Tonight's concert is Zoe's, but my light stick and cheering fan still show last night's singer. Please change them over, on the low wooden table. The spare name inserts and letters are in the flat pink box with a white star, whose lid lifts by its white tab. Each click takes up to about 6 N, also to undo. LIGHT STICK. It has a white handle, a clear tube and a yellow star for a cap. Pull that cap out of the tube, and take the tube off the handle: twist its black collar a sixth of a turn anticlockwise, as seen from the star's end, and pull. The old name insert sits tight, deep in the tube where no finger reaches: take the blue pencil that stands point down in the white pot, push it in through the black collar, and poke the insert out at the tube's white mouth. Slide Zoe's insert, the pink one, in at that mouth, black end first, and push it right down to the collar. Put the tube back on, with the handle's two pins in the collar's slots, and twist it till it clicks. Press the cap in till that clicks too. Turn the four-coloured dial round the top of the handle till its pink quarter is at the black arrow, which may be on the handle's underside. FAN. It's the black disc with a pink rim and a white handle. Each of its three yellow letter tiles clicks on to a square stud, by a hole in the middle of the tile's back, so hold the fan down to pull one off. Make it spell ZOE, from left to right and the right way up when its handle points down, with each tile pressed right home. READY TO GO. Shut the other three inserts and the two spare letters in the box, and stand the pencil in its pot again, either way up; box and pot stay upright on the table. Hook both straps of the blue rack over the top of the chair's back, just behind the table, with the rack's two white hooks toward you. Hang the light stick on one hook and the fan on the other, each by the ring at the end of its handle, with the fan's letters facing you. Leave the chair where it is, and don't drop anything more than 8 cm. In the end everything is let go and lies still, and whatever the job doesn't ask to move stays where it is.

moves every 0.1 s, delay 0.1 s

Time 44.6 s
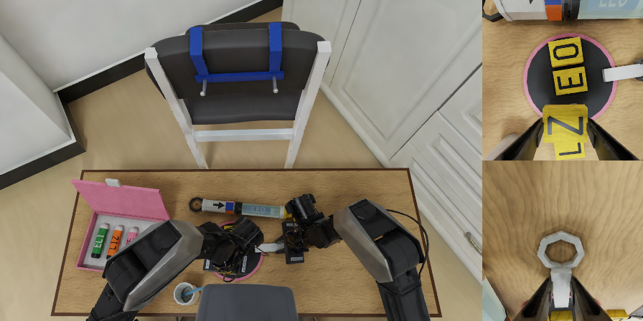C566 R520744288455589498505501400022 L487735274500600498600500493052

R503506500 L505508500500495500490
R503506500 L506508501500496500490
R503506500 L506507502501496500490
R503506500 L505507501501496499490
R503506500 L506507501501495499490
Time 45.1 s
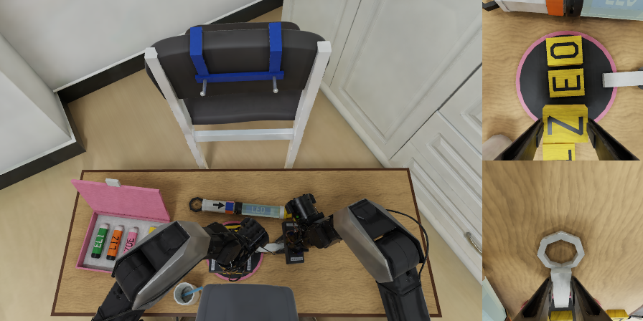C566 R520744288455589498505501400022 L490738275500600499600500501052

R503506500 L504505501500497500490
R503506500 L502504500
R503506500 L500502499
R503506500
R503506500
